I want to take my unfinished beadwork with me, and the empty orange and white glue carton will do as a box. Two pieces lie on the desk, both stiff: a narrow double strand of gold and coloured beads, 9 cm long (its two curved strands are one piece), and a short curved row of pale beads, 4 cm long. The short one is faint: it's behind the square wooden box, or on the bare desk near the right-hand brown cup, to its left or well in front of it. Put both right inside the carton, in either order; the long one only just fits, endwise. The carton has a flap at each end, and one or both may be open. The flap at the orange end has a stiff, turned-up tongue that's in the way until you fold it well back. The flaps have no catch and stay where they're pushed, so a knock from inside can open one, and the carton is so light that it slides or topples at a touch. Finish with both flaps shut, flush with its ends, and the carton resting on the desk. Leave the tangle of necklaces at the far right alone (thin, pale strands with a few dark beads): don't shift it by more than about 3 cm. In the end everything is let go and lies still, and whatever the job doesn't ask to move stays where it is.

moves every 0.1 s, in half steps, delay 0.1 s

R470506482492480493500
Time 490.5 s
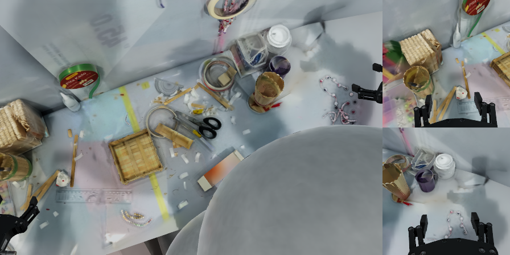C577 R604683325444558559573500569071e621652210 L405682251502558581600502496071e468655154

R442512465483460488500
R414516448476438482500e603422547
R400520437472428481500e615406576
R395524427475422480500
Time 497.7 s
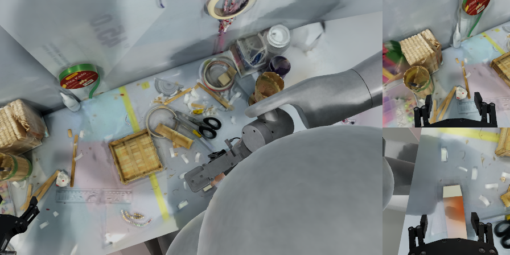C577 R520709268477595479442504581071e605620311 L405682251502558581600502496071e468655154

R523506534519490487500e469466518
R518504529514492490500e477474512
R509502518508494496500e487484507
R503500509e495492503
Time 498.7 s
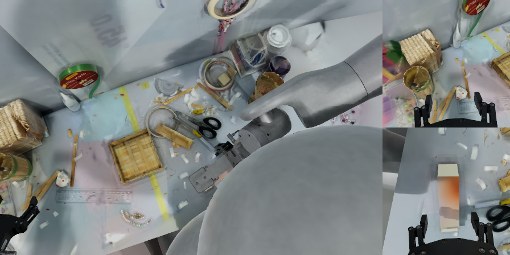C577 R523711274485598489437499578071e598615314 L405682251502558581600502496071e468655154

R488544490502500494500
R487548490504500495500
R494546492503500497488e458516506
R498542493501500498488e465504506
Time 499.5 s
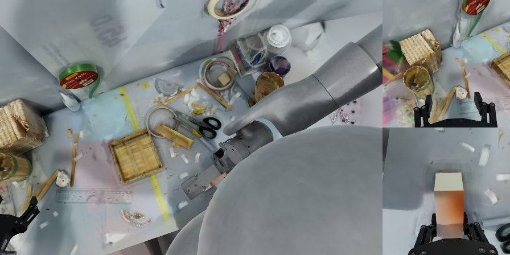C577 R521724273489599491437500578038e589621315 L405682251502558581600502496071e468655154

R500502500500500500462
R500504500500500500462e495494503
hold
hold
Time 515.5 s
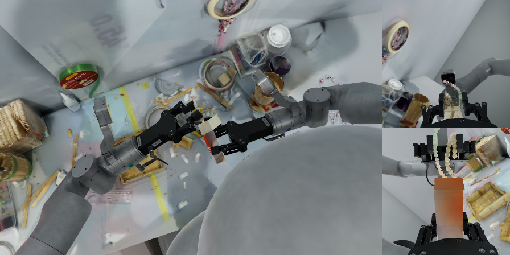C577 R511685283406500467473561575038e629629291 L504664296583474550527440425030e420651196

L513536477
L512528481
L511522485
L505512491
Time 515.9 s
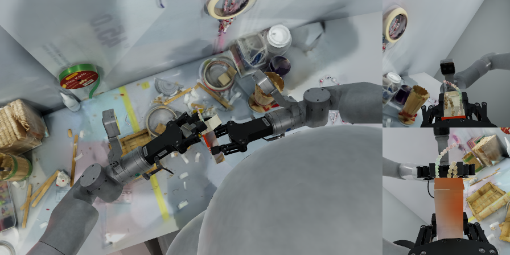C577 R511685283406500467473561575038e629629291 L506670292583474550527440425030e421652195

L501504496
L500500500500500500515
L500500500500500500515
L500502500500500500513
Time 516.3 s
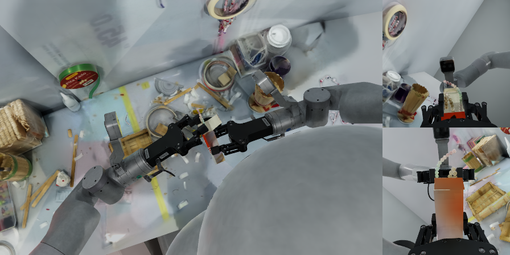C577 R511685283406500467473561575038e629629291 L507670292583474550527439425039e421653195

hold
hold
hold
hold
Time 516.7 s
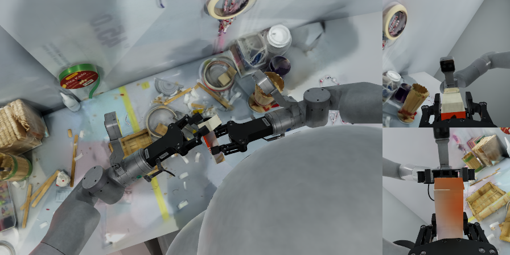C577 R511685283406500467473561575038e629629291 L507671292583475550527439425043e421652195

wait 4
L477498493505506510500
L457498484511512518500
L432504489518518531500
L423510493522522538500
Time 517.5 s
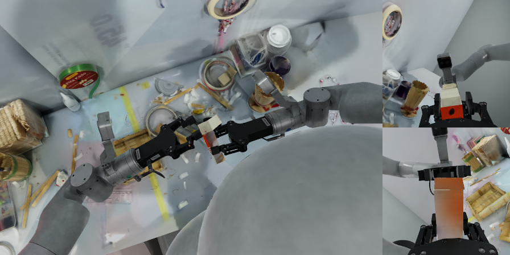C577 R511685283406500467473561575038e629629291 L500671288590481540526448419043e418648196

L429514507529522549494
L445518514533522554494
L452518521537524556490
L450522524537524556493
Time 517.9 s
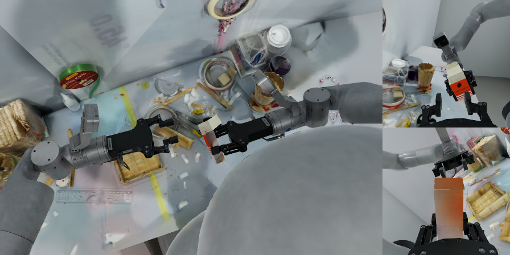C577 R511685283406500467473561575038e629629291 L489676289597510522524478405037e412642202

L449522528538524554489
L452522527538524554492
L454522526535524555489
L455522524535526555493
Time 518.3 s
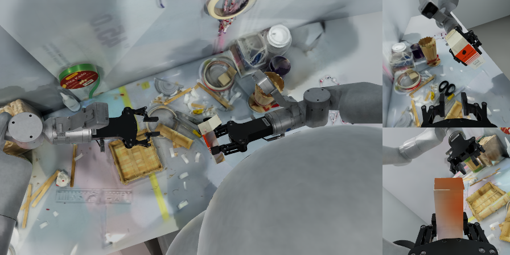C577 R511685283406500467473561575038e629629291 L478683293589544512509510401025e410638209

L457522524538526554490
L459524525538526554493
L459530525531528554492
L458534527526530556495e494474538
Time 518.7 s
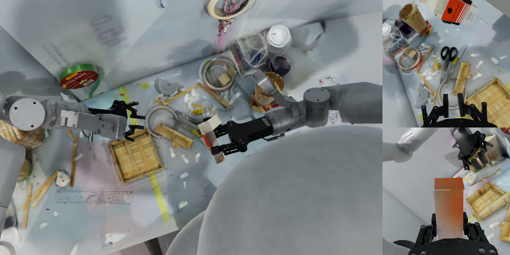C577 R511685283406500467473561575038e629629291 L467691298563577511476533409013e409633216

L459544531520532557500e498476552
L456552534515534559500
L458556533513532560500
L465556533515532559500
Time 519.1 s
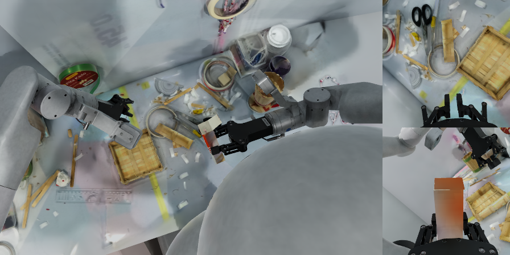C577 R511685283406500467473561575038e629629291 L458702304531595510446526420012e410631224

L473562525509528545500e513490552
L481568519503524532500e516492551
L479558514499516523500
L493546508496510511500
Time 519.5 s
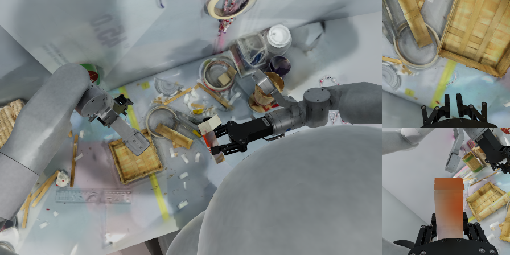C577 R511685283406500467473561575038e629629291 L453715308507599510428512432012e413631233

L496524505498504506500
L502508501e500492508
Le497490503
hold
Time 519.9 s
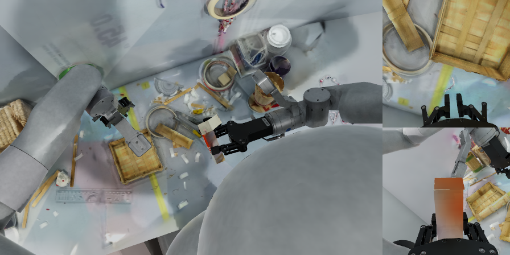C577 R511685283406500467473561575038e629629291 L453718308504599509426509433012e414632236

hold
hold
L504508495496498501500
L510518488492498504500
L516528482487496507500
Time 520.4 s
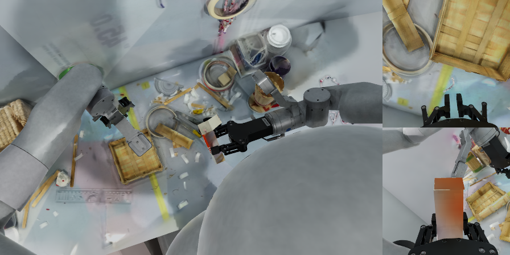C577 R511685283406500467473561575038e629629291 L453719308503600507427507432012e415631237

L519536479485494508500e518494537
L515528486491496503500e511484533
L501514498
L496510501
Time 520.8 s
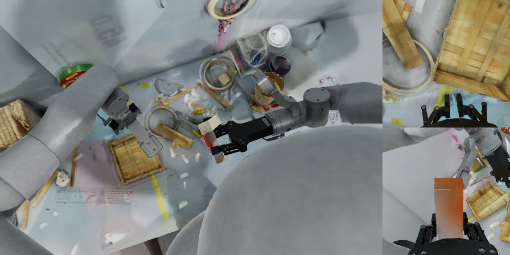C577 R511685283406500467473561575038e629629291 L456724305500600500429500430012e417631242

L500510500
L503506499e501486511
Le499484510
L497498503
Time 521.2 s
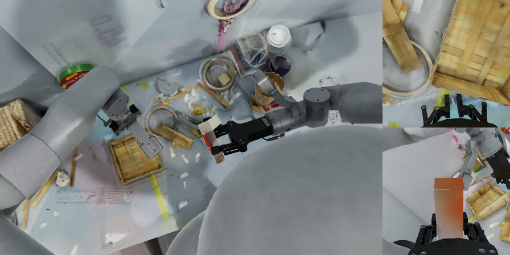C577 R511685283406500467473561575038e629629291 L456726304500600500429500430012e417630243

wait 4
L500502500
L500504500
hold
Le500490506
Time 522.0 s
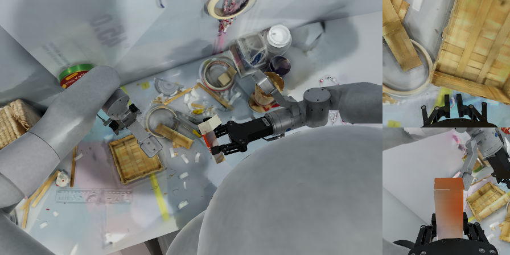C577 R511685283406500467473561575038e629629291 L456726305500600500429500430012e417629243

Le500490506
L497498501
hold
hold
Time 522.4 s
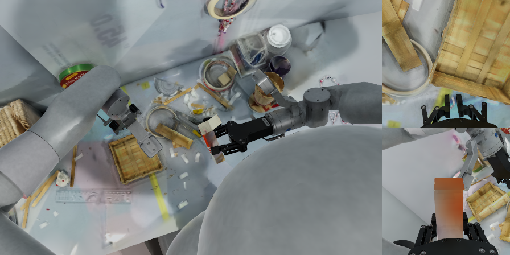C577 R511685283406500467473561575038e629629291 L456726304500600500429500430012e417628244

hold
L500502500
L499502502
L500502500500500500489
L500502500500500500489e501482511
L500502500500500500495e501482511
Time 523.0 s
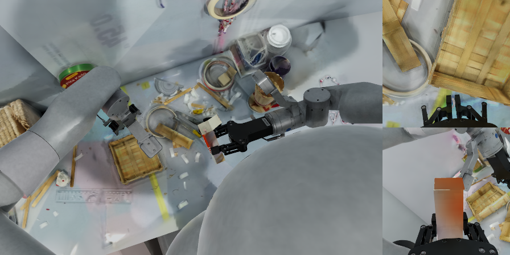C577 R511685283406500467473561575038e629629291 L456726304500600500429501429005e417628244

hold
hold
hold
hold
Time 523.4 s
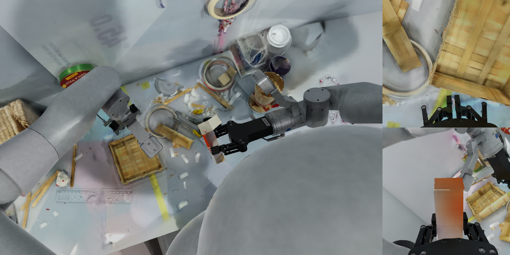C577 R511685283406500467473561575038e629629291 L456726305500600500429500430005e417626245

hold
hold
hold
hold
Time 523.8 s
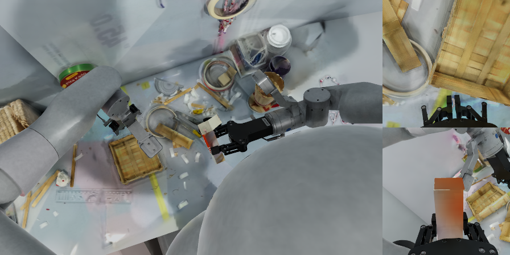C577 R511685283406500467473561575038e629629291 L456726305500600500429500430005e417625245

L500482500501500498496
L499462502501498496496
L501438503504494493496
L505426504507494492496
R500498500506498502490 L516416495501480469496
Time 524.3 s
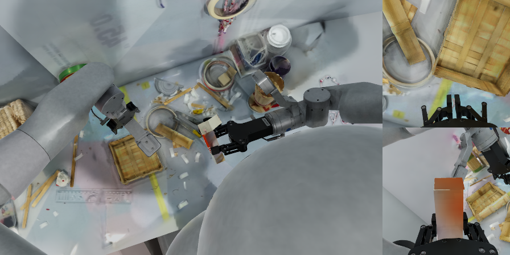C577 R511685283406500467473561575038e629629291 L456717304504600502431504428005e413622240

R498498499509498505490 L529410486495468448496e464468441
R497496501515498507490 L526408483494462444496e463472430
R498494499518498508490 L531408480494464444496
R497494501520498508490 L536412478494464444496
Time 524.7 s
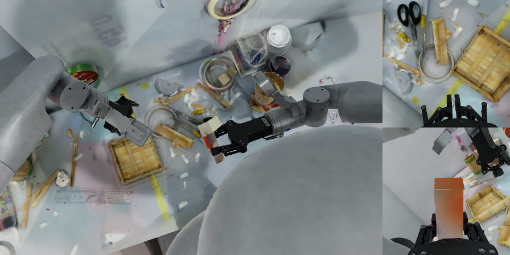C577 R510685282406499465470552580038e629630291 L464698300543590503457523412005e407617229

R497494501522498509490 L539416476493462443496
R497496501518498508490 L544426474484466445496
R499496504513500506490 L544438474475468446496
R499498504505500504490 L550444474471470447496
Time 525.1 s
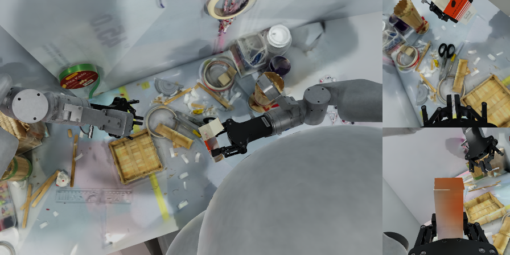C577 R510684282407498464466540585038e628630291 L474682295574566509492523403005e404617216

L550448474469472446496
L555450473469472446496
L555452473467472446496
L555452471467472446496
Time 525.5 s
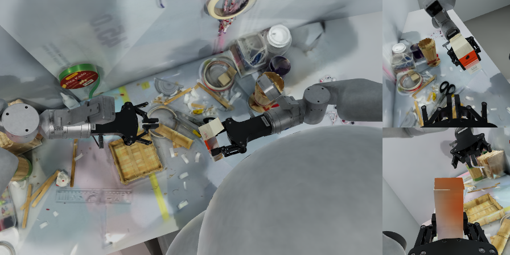C577 R510684282407498464466540585038e628630292 L485670291593534515517498401005e404619210

L555454471467472446496
L556460476469474446496e506526460
L558464482470474449496e508532467
L568472498479478460496
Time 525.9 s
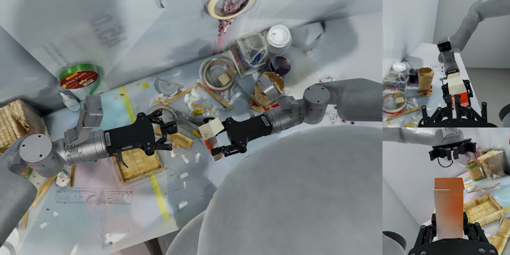C577 R510684282407498464466540585038e628630292 L496661287595502531530466411005e405624204

L575482509486484472496
L567486513491490481496
L553492512495492484496
L527494508497496491496
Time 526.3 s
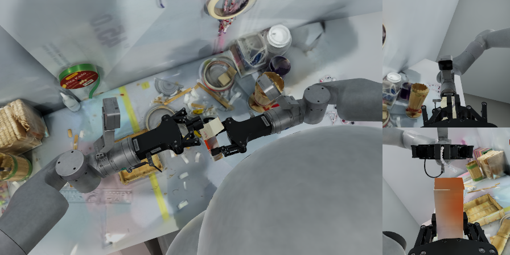C577 R510684283407498464466540585038e628630292 L508659290591491541533455417005e407629205

L511496499
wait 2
L500504494
L497512489
L500522485
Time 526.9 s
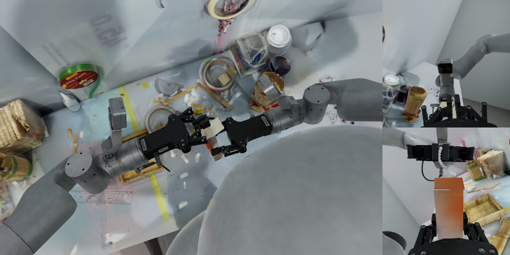C577 R510684283407498464466540585038e628630292 L509660289591490541532454417005e407632206

L504528489
L507526490
L509522490
L506516494
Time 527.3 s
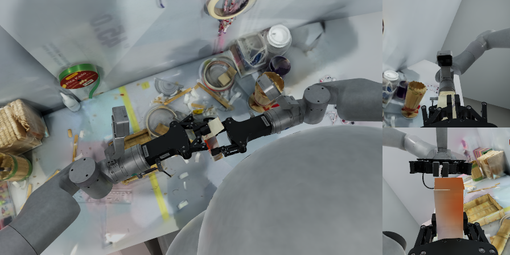C577 R510684283407498464466540585038e628630292 L510665287591490541532454417005e408633206

L503510497
hold
hold
L501498498502500501514
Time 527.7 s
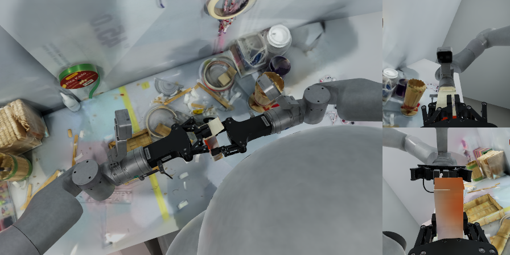C577 R510684283407498464466540585038e628630292 L511666287591490541532454417005e408634206

L501498498502500501514
L500500500500498500512
hold
hold
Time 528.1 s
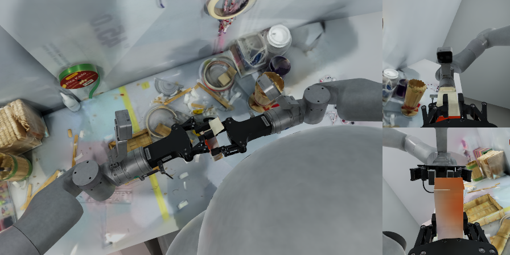C577 R510684283407498464466540585038e628630292 L511666287591490541533454417017e408634206

hold
hold
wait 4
R499500502501502498490 L485498495497494501496
R499502502499504496490 L469494490495488503500
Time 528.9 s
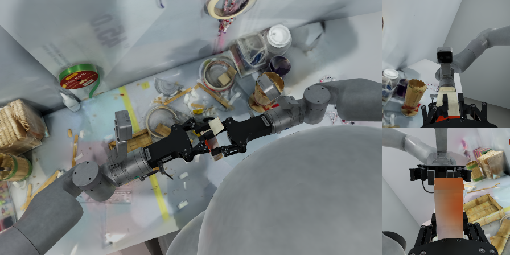C577 R510684283407498464466540585039e628630291 L510666287590490543534454418017e408632204

R498508508495508490490 L462500494487482500493
R496514513493514483490 L462506501482480498494
R494516519490518478490 L470514509477478499495
R496516520486520477490 L476520518472476502500
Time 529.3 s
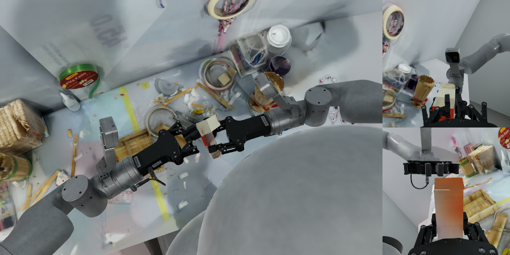C577 R509686285404506473479547586038e630628290 L502667287583496556546445430009e407628198

R495518522487522475490 L484522518468478503500
R495522522486524472490 L485522521466480500500
R495520524486526472490 L488522526466484502500
R493522523484526470490 L489524530465488504500
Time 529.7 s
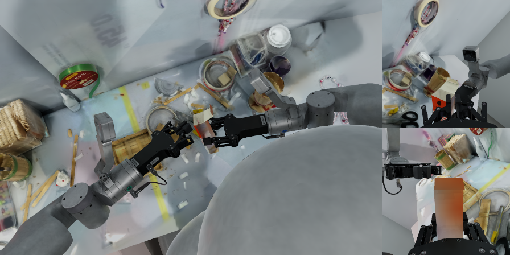C577 R507691291403523489504557582038e633625289 L499673292573513567555431454007e406625196

R493520523484526470490 L491522535467490506493
R492518525486524472490 L497524537466490508493
R492516525487524475490 L510522537467492511500e504522526
R491516522487522473490 L518520535469494513500e505530537
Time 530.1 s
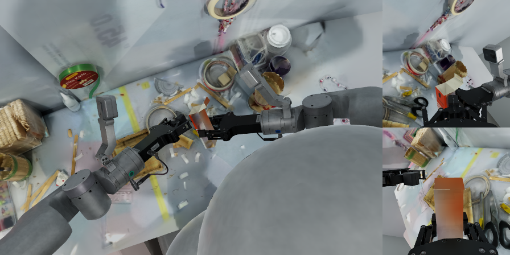C577 R507696297410543503532563571038e633623289 L497680299566536566563426478000e406626200

R488514517487520475490 L526516529470494516500
R488510517489518480490 L532512525471494518500
R490508513491516482490 L529504522479498514500
R492508512492514485490 L524500518482502509500
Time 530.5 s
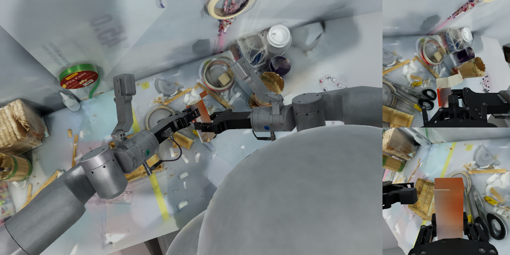C577 R505700301419558511552562559038e631624291 L502684303557557559572431497000e407631209

R492502506496506492490 L510500514490502505500
R496498499 L506494508
hold
hold
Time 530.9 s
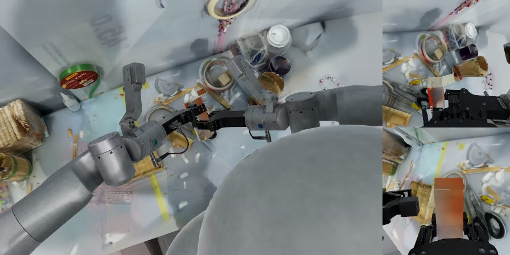C577 R504700301421561512556561556038e629625293 L503684305556561556574433499000e409633215

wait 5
L515510511
L529522522
L525514533
L511504539
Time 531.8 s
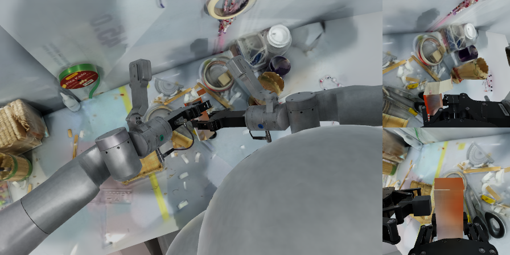C577 R504700301422561512556561556038e629625293 L507687309556561556574433499000e410635219

L491498541
L480496538
L471504526
L469510520
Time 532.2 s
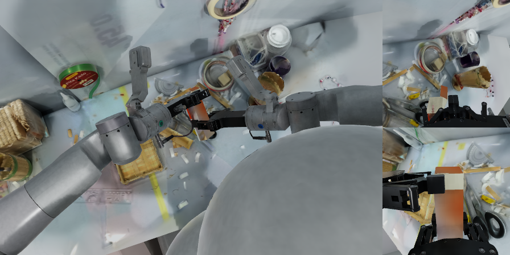C577 R504700301422561512556561556038e629625293 L504686316557561556574432499000e411637222

L473518506e500506485
L480520498e501508484
L489522488
L492520485
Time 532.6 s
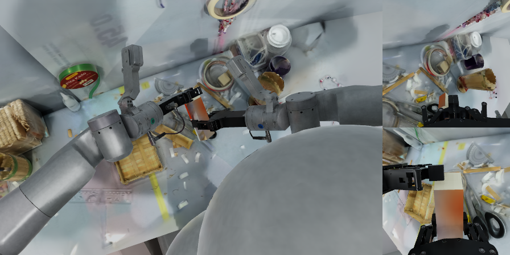C577 R504700301422561512556561556038e629625293 L500689316556561556574432499000e411637220

L497516484
L500512487
L501508490
L502508492
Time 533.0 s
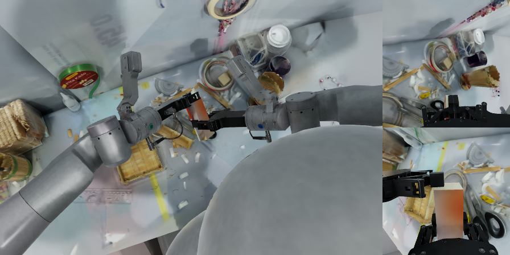C577 R504700301422561512556561556038e629625293 L500692314556561556574433499000e411637219

L502504494
L501502496
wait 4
R507504485495488494490 L493494502
R514508469488476490490 L485486508
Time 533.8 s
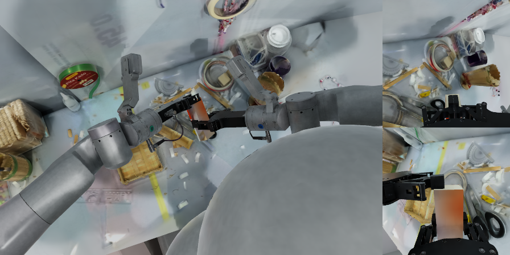C577 R505701299422562508555561557039e629624293 L500692313556561556574433499000e410636217

R531514461493470475490 L461468496499500502514
R547520458504468461490 L443454482501500503512
R552518449509466457490 L432450470501498503525
R553520445510464455490 L429450465502498501517
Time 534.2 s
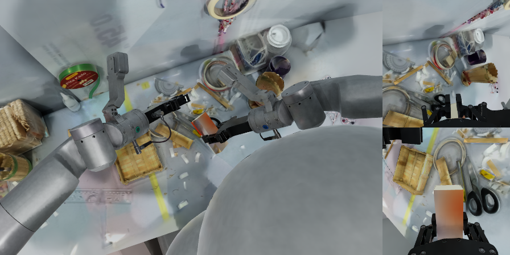C577 R515706290441580492555547569038e627622296 L491685309556562555574433500015e407629210

R551520445510462453490 L428450463502500501526
R550520447512462454490 L426450462501500503518
R540526452514468461490 L440458471501498503519
R533534456515474465490 L452466479502498501511
